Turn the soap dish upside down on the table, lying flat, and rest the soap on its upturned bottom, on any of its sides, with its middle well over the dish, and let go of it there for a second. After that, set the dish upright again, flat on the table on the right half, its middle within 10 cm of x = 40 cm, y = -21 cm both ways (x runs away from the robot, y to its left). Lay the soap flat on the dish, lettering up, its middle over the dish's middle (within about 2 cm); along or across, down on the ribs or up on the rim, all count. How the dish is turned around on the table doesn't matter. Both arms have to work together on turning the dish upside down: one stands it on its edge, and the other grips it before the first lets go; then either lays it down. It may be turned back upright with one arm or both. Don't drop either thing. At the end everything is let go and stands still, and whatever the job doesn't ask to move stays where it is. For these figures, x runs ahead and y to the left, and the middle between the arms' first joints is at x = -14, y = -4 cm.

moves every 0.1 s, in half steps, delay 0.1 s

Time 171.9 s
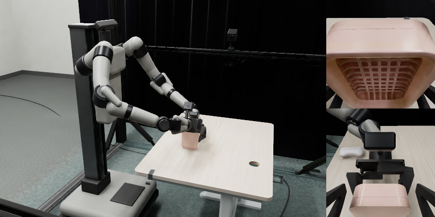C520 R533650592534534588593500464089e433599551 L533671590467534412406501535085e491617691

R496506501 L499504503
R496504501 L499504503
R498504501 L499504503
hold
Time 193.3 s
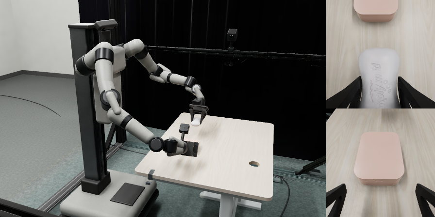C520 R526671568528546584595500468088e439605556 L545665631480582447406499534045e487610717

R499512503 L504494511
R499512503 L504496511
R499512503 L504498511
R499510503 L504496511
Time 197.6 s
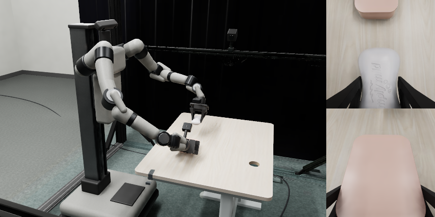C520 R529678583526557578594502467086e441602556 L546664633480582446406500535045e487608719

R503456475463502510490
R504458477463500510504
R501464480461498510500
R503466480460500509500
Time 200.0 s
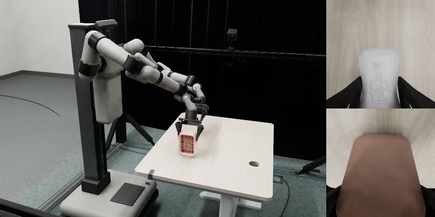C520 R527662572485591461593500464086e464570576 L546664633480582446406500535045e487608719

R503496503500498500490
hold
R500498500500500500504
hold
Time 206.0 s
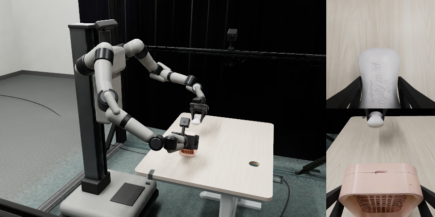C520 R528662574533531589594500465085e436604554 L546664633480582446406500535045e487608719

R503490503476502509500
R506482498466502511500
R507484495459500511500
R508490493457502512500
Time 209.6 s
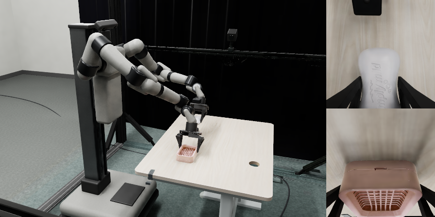C520 R529680577489593466593498464088e466584580 L546664633480582446406500535045e487608719

hold
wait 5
R504486499
R506474498
R499450496503500501500
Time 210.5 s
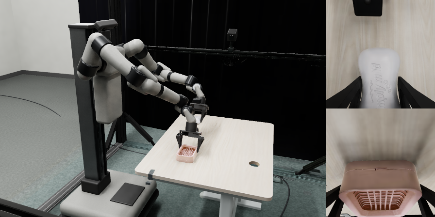C520 R530680577489593465594498466088e466584579 L546664633480582446406500535045e487608719

R492428490
R492446484
R471460479506504500500 L498500488
R448462475513504499500 L494502479
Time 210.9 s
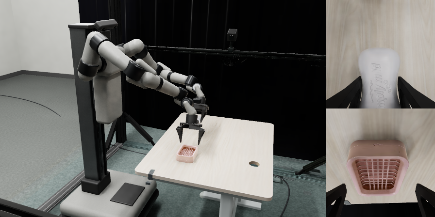C520 R529670577491594466594497467088e464576575 L546664633480582447406500535045e487608718

R454466468510504498500 L493500475
R457464459509504495500 L489500459
R445468467512502493500 L487500443
R436470466513504495500 L479498429
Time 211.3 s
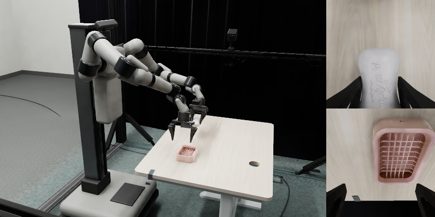C520 R518665573492596474594499466088e455570564 L544665628480582447406499535045e488609716

R463476469509504496500 L488494451
R462474474509502496500 L490496450
R451470478513500495500 L487500438
R439466469515502494500 L475500417
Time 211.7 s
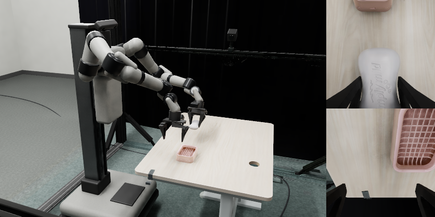C520 R508661569494598482594500466088e443565556 L541666618480583447406499535045e490612710

R460474468509504496500 L484496442
R458476473509502496500 L488496447
R450472480513500495500 L488502440
R435468469514502497500 L476500419
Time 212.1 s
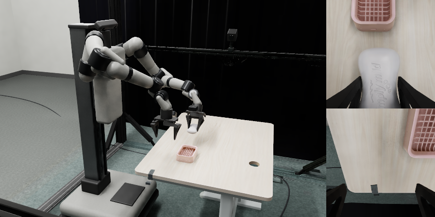C520 R498656565497599490594499466088e431559551 L538667607480582447406499535045e491614702

R459476471509504496500 L482494441
R470480482507502497500 L488494445
R471482492509500496500 L487500438
R465478486509502496500 L474500420
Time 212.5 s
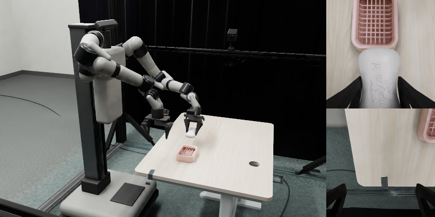C520 R490653560498600496594500466088e419554549 L534667596480583447406499535045e492615694

R475484484506502498500 L481492439
R490490495 L487492449
R499494503 L492500456
R500494504 L483500451
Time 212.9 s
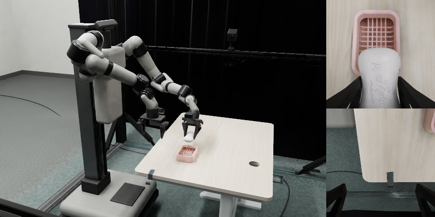C520 R485651557499600498593500464088e413551549 L531667585480582447406499535045e492616685

R500494504 L485494454
R500494504 L491494465
R501494502 L492498473
R499496503 L493498477
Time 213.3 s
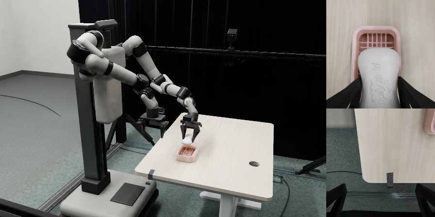C520 R485651558500600499594500465088e413551549 L528668578479582447406499535045e492616679

L494498479
L496496482
L496498482
L496498484
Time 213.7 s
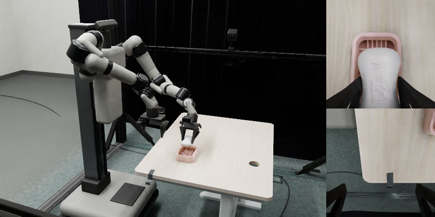C520 R485650558500600499594500465088e412551549 L528668575479582447406499535045e492616677

L496496484
L496496484
L498496488
L497498493
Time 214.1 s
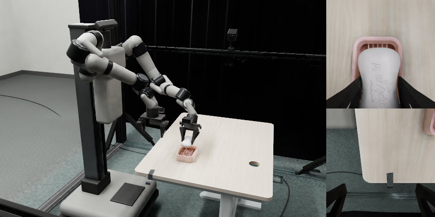C520 R485650558500600499594500465088e412551549 L527668573479582447406499535045e492616675

L498498494
L498498494
L498498494
L498498494
L499498496
hold
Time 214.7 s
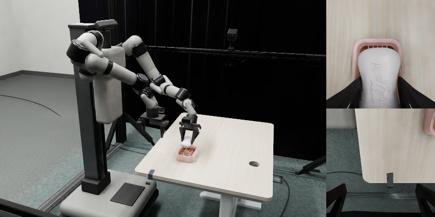C520 R485650558500600499594500465088e412551549 L527668573479582446406499535045e492616674

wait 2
L500506494
L500512489
L499516485
L498518484
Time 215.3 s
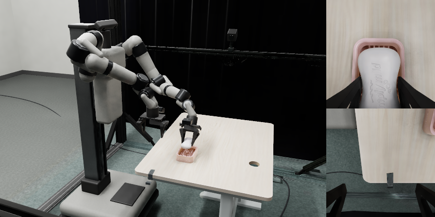C520 R485650558500600499594500465088e412551549 L527670572480583447406499534045e491616673

L498520488
L498520494
L497518499
L499516498
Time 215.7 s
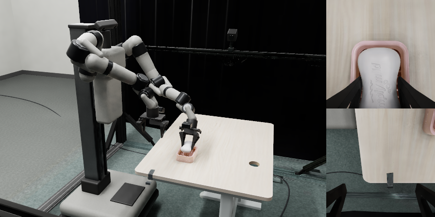C520 R485650558500600499594500465088e412551549 L527673570480583447406500535045e491616670

L499512498
L500510500
L502510499
L502510499
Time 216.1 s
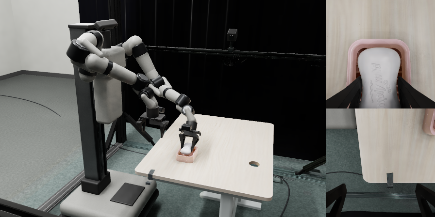C520 R485650558500600499594500465088e412551549 L527676570480583448406500535045e490617670

L502508499
L502508499
L502504499498500501514
L500502500498500501510
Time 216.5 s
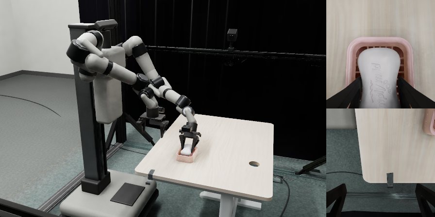C520 R485650558500600499594500465088e412551549 L527677570480583448406500535046e490617669

L500500500496500501506
hold
L501504502
L501504502
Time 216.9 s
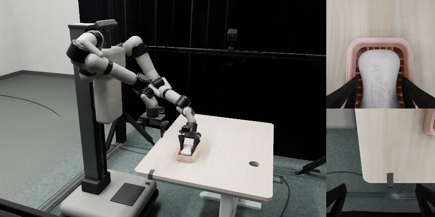C520 R485650558500600499594500465088e412551549 L527677570480582447406500535055e490617669

hold
hold
hold
hold
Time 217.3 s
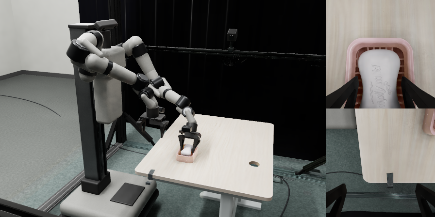C520 R485650558500600499594500465088e412551549 L527677569480582446406500535055e490618670

L501486502
L501472502
L496438512
L495412526
L493402539
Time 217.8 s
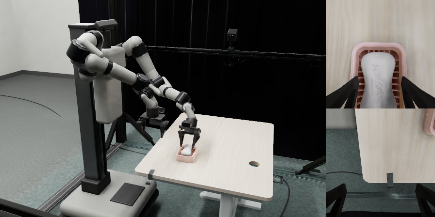C520 R485650558500600499594500465088e412551549 L527669570480581445406500535055e491617673

L489412551
L491440550
L493460539
L493480522504500500526
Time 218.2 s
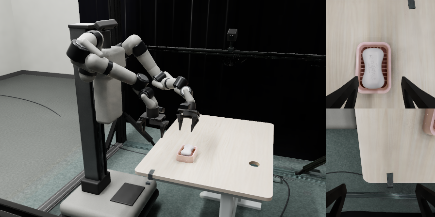C520 R485650558500600499594500465088e412551549 L525652578480581445406501535055e494613682

L495492510504500500526
L497498503503500501514
L495500504
L495502504
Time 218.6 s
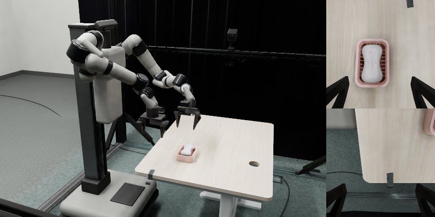C520 R485650558500600499594500465088e412551549 L525650579481582446406501534079e495612684

L495502504
L496502501
hold
hold
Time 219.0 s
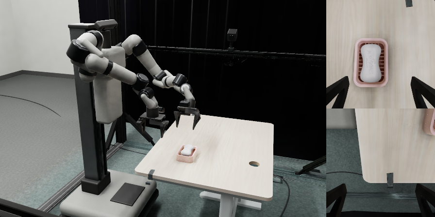C520 R485650558500600499594500465088e412551549 L525650580480582446406500535079e495612684

hold
hold
hold
hold
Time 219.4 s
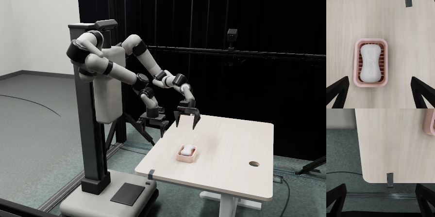C520 R485650558500600499594500465088e412551549 L525650580480582446406500535079e495612684

hold
hold
hold
hold
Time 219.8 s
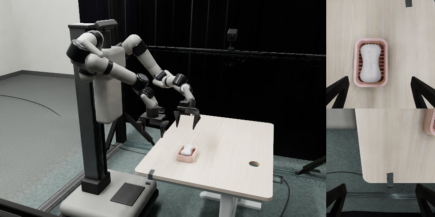C520 R485650558500600499594500465088e412551549 L525650580480582446406500535079e495612684

hold
hold
hold
hold
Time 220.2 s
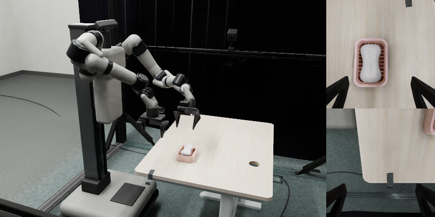C520 R485650558500600499594500465088e412551549 L525650580480582446406500535079e495612684

done
